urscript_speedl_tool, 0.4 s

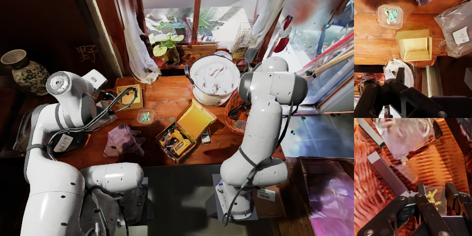R 465 1086 669, -32 93 -17, -57 -5 82, 36. L -333 715 515, 0 88 48, -100 2 -4, 89. Camera 1105, 0 87 50, 100 0 0

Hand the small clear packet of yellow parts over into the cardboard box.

speedl(in_tool([0.001, -0.001, 0.001, -0.01, 0.00, 0.01]), a=5) # right
rq_move(254) # right
speedl(in_tool([0.000, 0.000, 0.000, 0.00, 0.00, 0.00]), a=5) # left
rq_move(0) # left
